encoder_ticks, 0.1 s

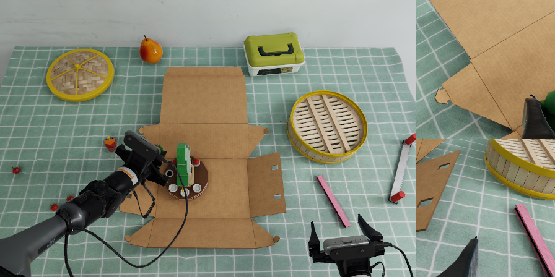R joints -1 1 1 -1 25 -13, 171 -301 112, 92 -1 -39, 8 -97 21, 100. L joints -25 86 -36 7 -14 5, 357 123 113, 74 -38 -56, -54 -82 -16, 23. Camera 0 -3 851, 47 0 -88, 0 -100 0
2040,2057,2065,2039,2327,1904,100,1761,3024,1643,2133,1893,2106,23

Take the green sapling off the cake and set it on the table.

2040,2057,2065,2039,2327,1904,100,1804,3029,1566,2214,2041,2157,16
